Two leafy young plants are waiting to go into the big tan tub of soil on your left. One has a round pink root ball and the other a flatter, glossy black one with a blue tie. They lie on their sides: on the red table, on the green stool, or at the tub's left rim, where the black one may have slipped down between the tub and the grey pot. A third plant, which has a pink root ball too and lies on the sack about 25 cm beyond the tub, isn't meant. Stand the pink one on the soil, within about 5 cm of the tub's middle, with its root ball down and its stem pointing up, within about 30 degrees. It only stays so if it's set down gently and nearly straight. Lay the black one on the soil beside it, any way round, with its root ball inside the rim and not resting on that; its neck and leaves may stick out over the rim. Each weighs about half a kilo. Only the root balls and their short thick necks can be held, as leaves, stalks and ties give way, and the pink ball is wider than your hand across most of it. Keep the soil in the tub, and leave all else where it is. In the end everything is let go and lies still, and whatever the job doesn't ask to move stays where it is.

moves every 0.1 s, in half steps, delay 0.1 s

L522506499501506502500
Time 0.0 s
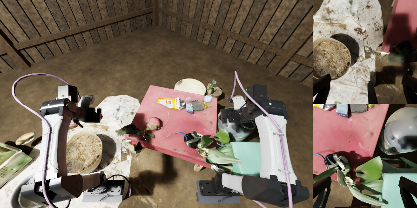C551 R592639341499591541600500501090 L413639344499585552600504497090

L542514496503514505500
L586526491505530511500
L616530488509542516500
L635532488516554521495
L640534493520558524495
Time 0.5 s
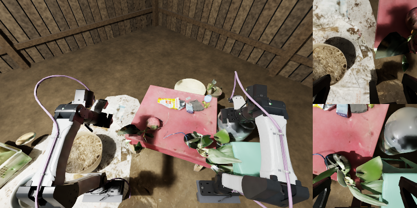C551 R592639341499591541600500501090 L429646342506586551596508475089

L639536495523564527494
L640536502524568528500
L638534502527572529495
L637532505527576529500
L637536505526580532495
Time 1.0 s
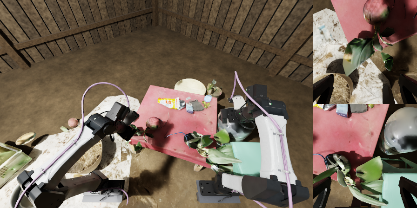C551 R592639341499591541600500501090 L461655337519583552569526432081

L638536502526584532500
L639534500525586530495
L639534495525588530500
L640532493524590528495
L646524492526592528500
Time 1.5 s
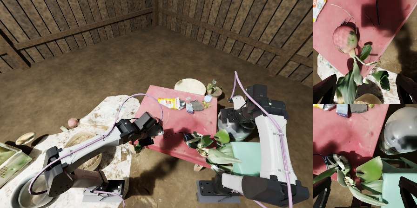C551 R592639341499591541600500501090 L489666334530584545516542411074

L652518491526594523495
L654520486524596524500
L656526481522596525500
L660530475522598528500
L663536467519598527500
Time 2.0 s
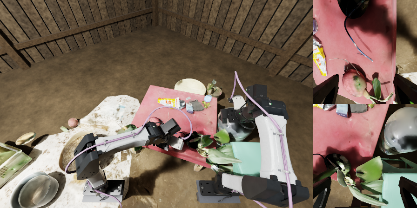C551 R592639341499591541600500501090 L519675330537586534457549424069

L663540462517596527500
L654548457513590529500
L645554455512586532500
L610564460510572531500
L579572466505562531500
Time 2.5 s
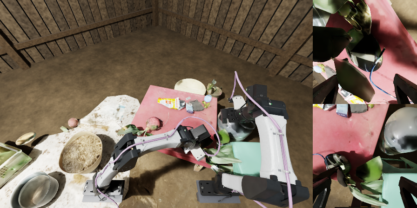C551 R592639341499591541600500501090 L554683324541588523419547465069

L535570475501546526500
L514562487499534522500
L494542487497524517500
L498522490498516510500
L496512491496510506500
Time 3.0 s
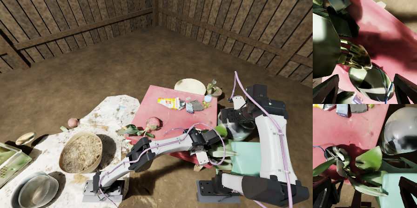C551 R592639341499591541600500501090 L563694322536592517408538487069

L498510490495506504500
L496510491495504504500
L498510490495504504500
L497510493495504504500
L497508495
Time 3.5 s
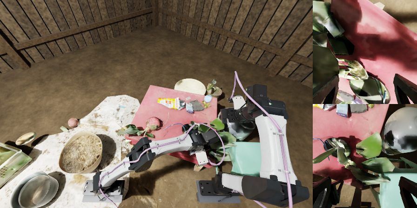C551 R592639341499591541600500501090 L563694321535592516408537489069

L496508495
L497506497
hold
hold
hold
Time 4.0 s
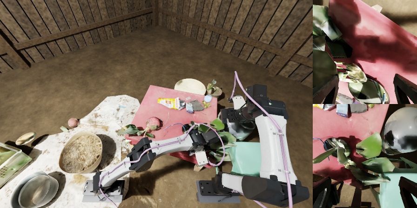C551 R592639341499591541600500501090 L562695321534593514407536490069

L506508522504496498500
L510514541505494497500
L518528573512490492495
L522536604517486490495
L524542614523482487500
L532540608526482486500
L534534579525486486500
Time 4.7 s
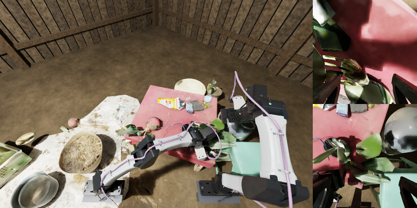C551 R592639341499591541600500501090 L565704333535591520409538486064

L537526556520488486500
L532516540516492488500
L524518533514492491500
L513516523511494495500
L508514516508494498500
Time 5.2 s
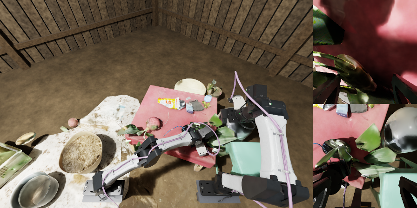C551 R592639341499591541600500501090 L570709342540587529412545486064

L501512511504496500500
L499512512504496500500
L495512509
L496512506
L495510504
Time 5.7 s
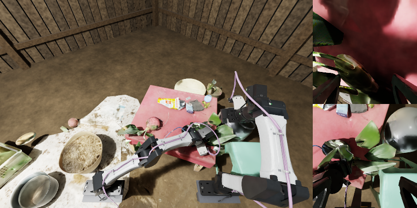C551 R592639341499591541600500501090 L571710343541586531413547486064

L493508503
L492508502
L491506500
L493506499
L491506500
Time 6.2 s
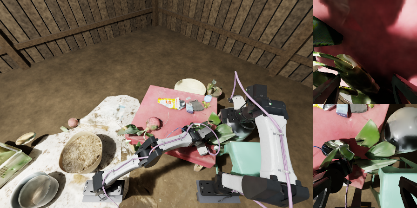C551 R592639341499591541600500501090 L571710343542585533413548486064

L491506500
L493506499
L494504496
L495504498
L495504498
L495504498
L495504498
L495504498
L497504497
L497504497
L497504497
L497504497
L497504497
L493502494502502504500
L492502493503504505500
L485502487507506510500
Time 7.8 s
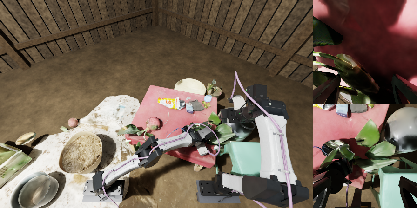C551 R592639341499591541600500501090 L571710343541585533413548486064

L479500483507510515500
L471500480508512516500
L467498482508514518500
L468496484510514517500
L472492487510516517500
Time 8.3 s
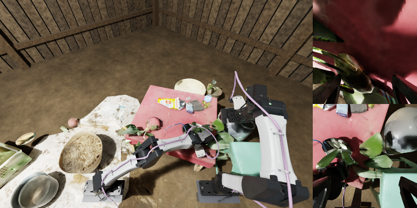C551 R592639341499591541600500501090 L567711340535587535409541491064

L473490490511516515500
L476488491510516513500
L482486495508514507500
L493484499506510504500
L500472500504508500500
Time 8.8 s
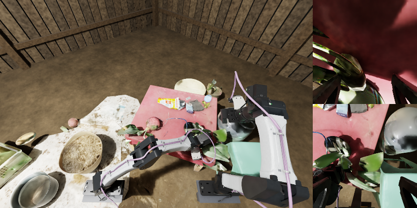C551 R592639341499591541600500501090 L561712337528589537405531498063

L504462500504508500500
L508458503504508498500
L513456505504506498500
L521454508505506496500
L532454512505506491500
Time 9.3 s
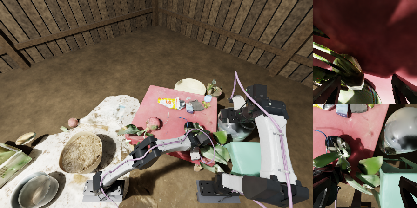C551 R592639341499591541600500501090 L558711336524590536404526499063

L540460515507506486500
L542464514509506485500
L539466513508506483500
L544462515509504481500
L545458517508504479500
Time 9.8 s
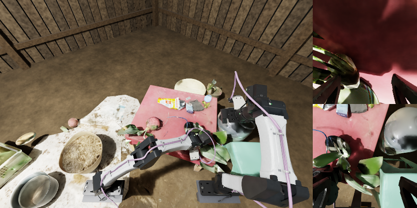C551 R592639341499591541600500501090 L557711336520592534402522499063

L547458516508504479500
L542462516509504481500
L536472512508504483500
L526484508506502489500
L516490506503502492500
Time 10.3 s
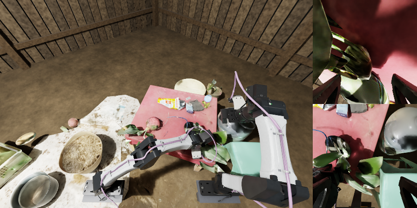C551 R592639341499591541600500501090 L561707337526589537404528501063

L510492502
L505496502
hold
hold
hold
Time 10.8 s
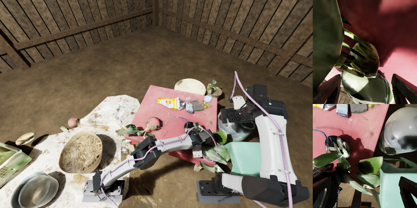C551 R592639341499591541600500501090 L563706338529588538405530502063

L502510504
L506520508499498503500
L509528511499498503495
L505538511499498507495
L493544508496498511494
L489540509497496512500
L487532510498496510500
